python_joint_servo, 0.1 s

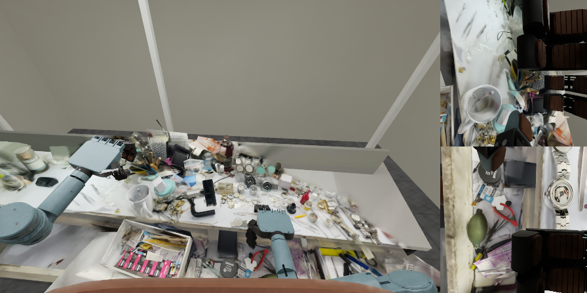R joints 128 -86 -18 79 -30 -92 -68, 383 -142 10, -24 13 -96, -83 49 27, 131, tips -77 -47 122, -119 -194 101, -94 -206 97, -14 -82 62, 5 -92 53. L joints -160 -38 8 117 43 -59 78, 508 330 251, 25 3 -97, 96 11 25, 36, tips -73 78 104, -75 122 111, -53 135 111, -12 83 62, 8 92 53. Torso joints 247. Base. Camera 57 0 698, 78 1 -63, 1 -100 -1
right.servo_j([2.242, -1.502, -0.307, 1.385, -0.515, -1.605, -1.187])
right.gripper.move(0.131)
right.move_thumb(-0.077, -0.047, 0.122)
right.move_index(-0.119, -0.194, 0.101)
right.move_middle(-0.094, -0.206, 0.097)
right.move_ring(-0.014, -0.082, 0.062)
right.move_little(0.005, -0.092, 0.053)
left.servo_j([-2.788, -0.666, 0.131, 2.042, 0.754, -1.032, 1.367])
left.gripper.move(0.036)
left.move_thumb(-0.073, 0.078, 0.104)
left.move_index(-0.075, 0.122, 0.111)
left.move_middle(-0.053, 0.135, 0.111)
left.move_ring(-0.012, 0.083, 0.062)
left.move_little(0.008, 0.092, 0.053)
torso.move(0.247)
base.move(0.000, 0.000, 0.000)

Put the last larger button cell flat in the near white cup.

right.servo_j([2.242, -1.500, -0.307, 1.391, -0.515, -1.605, -1.190])
right.move_thumb(-0.077, -0.048, 0.122)
right.move_middle(-0.093, -0.206, 0.097)
right.move_ring(-0.014, -0.081, 0.062)
left.move_index(-0.074, 0.121, 0.111)
